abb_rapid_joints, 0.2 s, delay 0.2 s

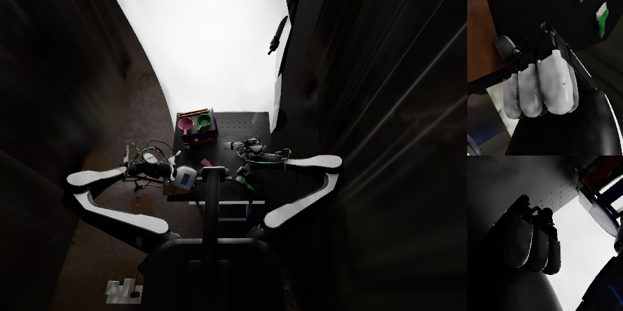R joints -26 -63 47 120 56 -71, 446 -74 93, 66 74 -12, -46 53 71, 87, tips 32 127 72, 34 14 80, 23 74 6, 39 72 -7, 54 70 -19. L joints 40 -48 55 105 -50 29, 320 163 28, -9 26 -96, -31 -93 -22, 58, tips 32 -116 77, 35 -32 80, 19 -74 13, 34 -73 -1, 48 -73 -14. Camera -162 -47 1163, 46 -2 -89, -7 -100 -1
T_ROB_R: MoveAbsJ [-25.8,-63.3,46.9,120.5,56.1,-71.5], vmax, fine, tool0;
T_ROB_R: g_MoveTo 86.6;
T_ROB_R: Set_thumb [31.9,126.8,71.9];
T_ROB_R: Set_index [34.1,14.1,79.8];
T_ROB_R: Set_middle [23.0,74.3,5.8];
T_ROB_R: Set_ring [38.8,72.4,-6.8];
T_ROB_R: Set_little [54.2,70.5,-19.3];
T_ROB_L: MoveAbsJ [40.5,-47.8,54.8,105.0,-49.6,28.9], vmax, fine, tool0;
T_ROB_L: g_MoveTo 58.0;
T_ROB_L: Set_thumb [32.2,-115.7,77.2];
T_ROB_L: Set_index [35.0,-32.3,79.9];
T_ROB_L: Set_middle [19.3,-73.7,13.5];
T_ROB_L: Set_ring [34.1,-73.3,-0.6];
T_ROB_L: Set_little [48.5,-72.9,-14.3];

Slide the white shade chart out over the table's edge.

T_ROB_R: MoveAbsJ [-31.0,-61.3,41.2,96.8,56.8,-61.2], vmax, fine, tool0;
T_ROB_R: g_MoveTo 84.5;
T_ROB_R: Set_thumb [32.1,126.0,72.0];
T_ROB_L: MoveAbsJ [32.7,-44.3,52.3,111.4,-51.2,13.7], vmax, fine, tool0;
T_ROB_L: g_MoveTo 64.4;
T_ROB_L: Set_thumb [32.2,-115.5,77.2];
T_ROB_L: Set_index [35.0,-32.7,79.8];
